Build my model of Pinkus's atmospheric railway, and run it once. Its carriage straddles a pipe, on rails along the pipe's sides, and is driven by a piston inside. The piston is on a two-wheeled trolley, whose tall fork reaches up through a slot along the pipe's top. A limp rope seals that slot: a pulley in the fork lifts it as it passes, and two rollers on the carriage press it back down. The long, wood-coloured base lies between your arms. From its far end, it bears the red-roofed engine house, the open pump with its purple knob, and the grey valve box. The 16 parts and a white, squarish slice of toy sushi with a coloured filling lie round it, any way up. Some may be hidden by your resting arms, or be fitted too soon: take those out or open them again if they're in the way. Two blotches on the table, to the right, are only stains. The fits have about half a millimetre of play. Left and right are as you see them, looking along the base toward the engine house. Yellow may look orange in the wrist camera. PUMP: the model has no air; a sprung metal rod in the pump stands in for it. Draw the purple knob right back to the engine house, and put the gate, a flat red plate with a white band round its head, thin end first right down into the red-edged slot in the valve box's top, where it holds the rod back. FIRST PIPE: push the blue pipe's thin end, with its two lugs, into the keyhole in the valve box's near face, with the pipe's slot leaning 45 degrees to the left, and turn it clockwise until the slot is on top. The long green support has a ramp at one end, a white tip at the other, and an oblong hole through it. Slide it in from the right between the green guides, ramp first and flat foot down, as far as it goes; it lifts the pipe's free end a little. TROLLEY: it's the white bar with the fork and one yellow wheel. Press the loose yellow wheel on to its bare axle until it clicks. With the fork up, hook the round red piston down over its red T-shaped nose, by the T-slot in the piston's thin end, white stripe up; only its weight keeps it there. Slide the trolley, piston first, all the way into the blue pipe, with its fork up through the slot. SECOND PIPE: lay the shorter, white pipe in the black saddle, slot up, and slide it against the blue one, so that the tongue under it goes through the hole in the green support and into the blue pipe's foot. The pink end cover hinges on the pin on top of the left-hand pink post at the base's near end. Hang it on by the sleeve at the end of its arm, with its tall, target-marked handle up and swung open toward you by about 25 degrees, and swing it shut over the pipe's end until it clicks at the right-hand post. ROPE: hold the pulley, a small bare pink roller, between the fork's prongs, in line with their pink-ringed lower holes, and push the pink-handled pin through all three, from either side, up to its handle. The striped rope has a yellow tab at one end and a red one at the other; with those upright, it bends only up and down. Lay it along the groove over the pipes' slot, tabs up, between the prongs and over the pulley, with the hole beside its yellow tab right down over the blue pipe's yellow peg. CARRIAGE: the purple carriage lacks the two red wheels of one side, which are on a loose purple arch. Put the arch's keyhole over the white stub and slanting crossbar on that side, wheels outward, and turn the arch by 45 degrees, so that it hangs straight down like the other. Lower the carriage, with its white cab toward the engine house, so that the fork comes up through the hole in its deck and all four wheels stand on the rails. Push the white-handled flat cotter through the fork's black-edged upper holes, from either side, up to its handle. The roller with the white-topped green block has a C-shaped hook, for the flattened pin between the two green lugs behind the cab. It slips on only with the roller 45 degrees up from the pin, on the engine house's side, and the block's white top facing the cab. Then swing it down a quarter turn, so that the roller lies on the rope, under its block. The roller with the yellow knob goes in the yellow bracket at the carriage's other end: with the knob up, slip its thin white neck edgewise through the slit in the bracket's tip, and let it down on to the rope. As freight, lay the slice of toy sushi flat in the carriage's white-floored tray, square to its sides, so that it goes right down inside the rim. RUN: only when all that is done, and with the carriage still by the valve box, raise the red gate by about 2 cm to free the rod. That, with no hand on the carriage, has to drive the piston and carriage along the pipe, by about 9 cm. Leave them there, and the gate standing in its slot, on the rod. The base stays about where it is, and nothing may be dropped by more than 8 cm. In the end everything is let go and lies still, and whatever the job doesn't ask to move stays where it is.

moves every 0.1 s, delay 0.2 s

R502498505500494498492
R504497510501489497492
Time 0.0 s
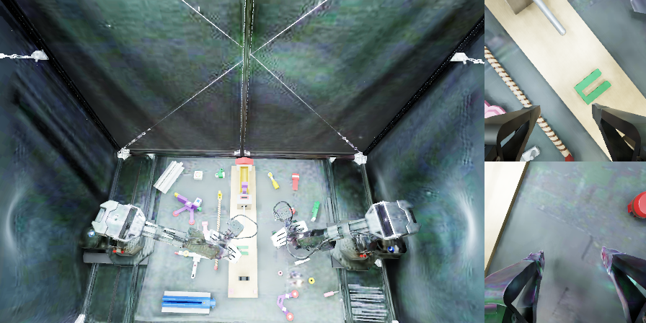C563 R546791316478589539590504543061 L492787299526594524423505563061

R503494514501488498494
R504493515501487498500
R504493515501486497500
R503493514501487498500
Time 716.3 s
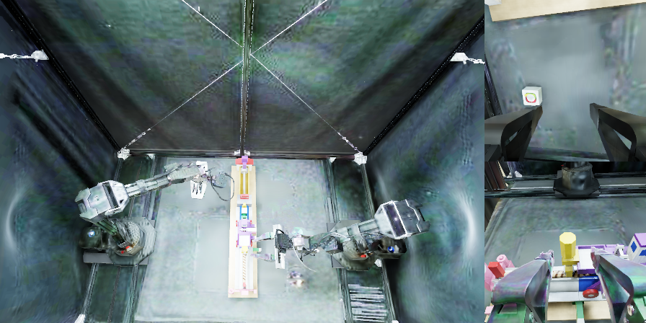C563 R515759292404528499498500600038 L459777361502599514508486599056

L492519533495499501500
L493514527496498500500
L495512522497499500500
L497511519497499500500
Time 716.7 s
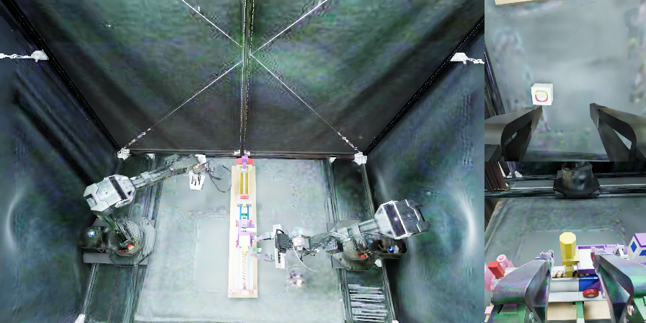C563 R515759292404528499498500600038 L456782370500600509508491599056

L497511519
L498509516497499500500
L498508513
L498507511
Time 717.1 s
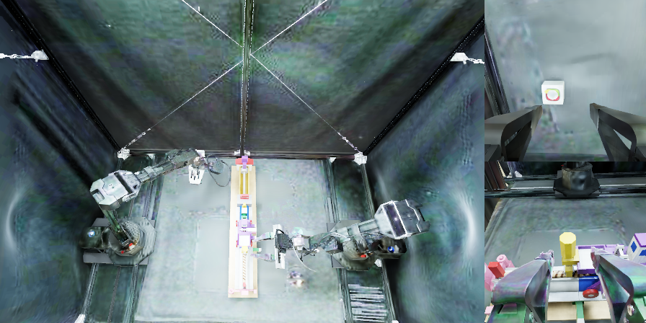C563 R515759292404528499498500600038 L454786376499600507508494599056

L499506509
L499505509498499499500
L500505509
L499505509
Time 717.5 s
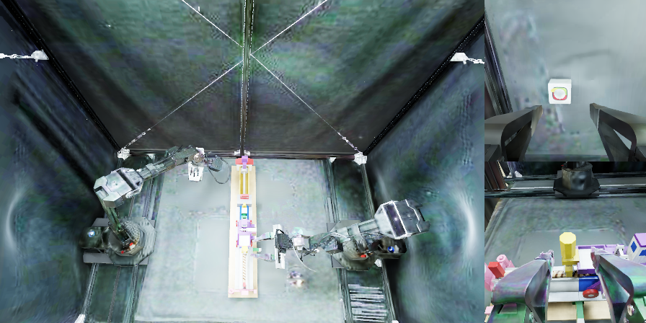C563 R515759292404528499498500600038 L453787380498600505508495600056

L500504506
L501503504
L502501503
L503501502
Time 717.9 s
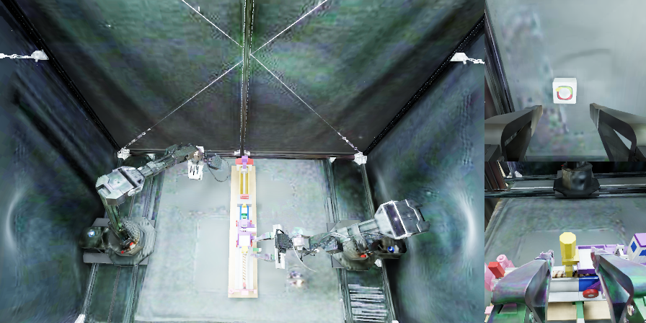C563 R515759292404528499498500600038 L452789382498600504508496600056

L502501502
L502501502
L502500502
hold
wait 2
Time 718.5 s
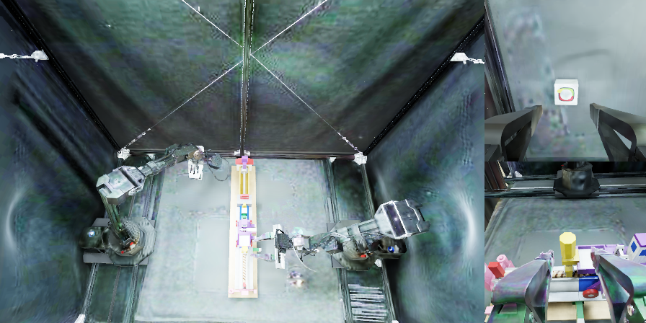C563 R515759292404528499498500600038 L453789382499600504507496600056

hold
L499510499499500500500
L498516500
L497520499498500501500
L496519498
L496516496
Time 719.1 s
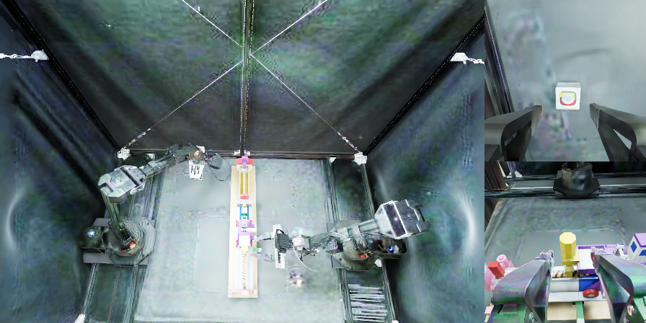C563 R515759292404528499498500600038 L453791383500600503507497600056

L496514496
L496512496
L496509497
L497509497
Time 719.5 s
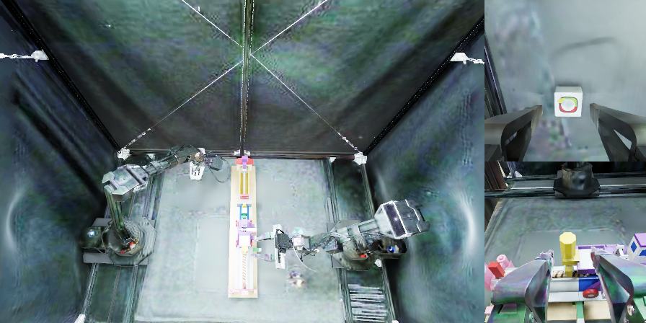C563 R515759292404528499498500600038 L453796383500600503507497600056

L497510496
L497511496
L497508496
L496505496
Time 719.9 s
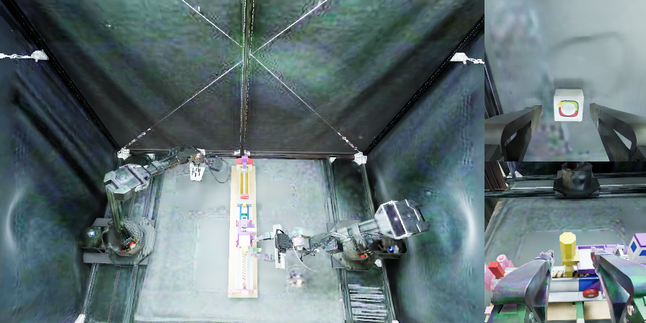C563 R515759292404528499498500600038 L453798383500600503507497600056

L497504496
L497503497
L496503496
L497503497
L498502498
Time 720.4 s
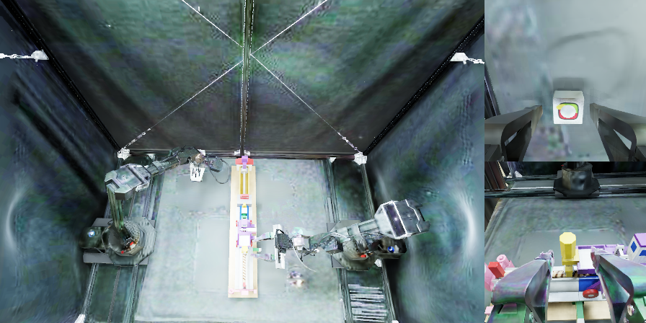C563 R515759292404528499498500600038 L453799383500600502507498600056

hold
L499501498
hold
hold
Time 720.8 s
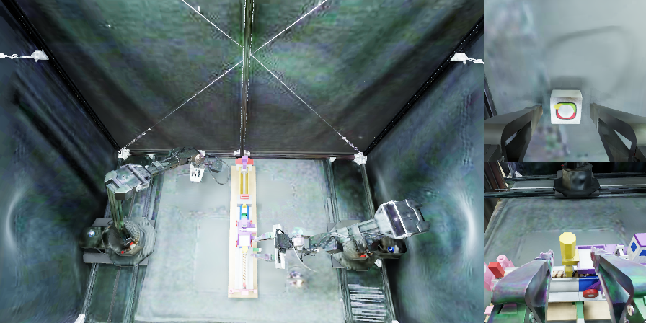C563 R515759292404528499498500600038 L453800382499600502507498600056

hold
hold
L500499500500500500460
L500499501500500500460
L500499500500500500460
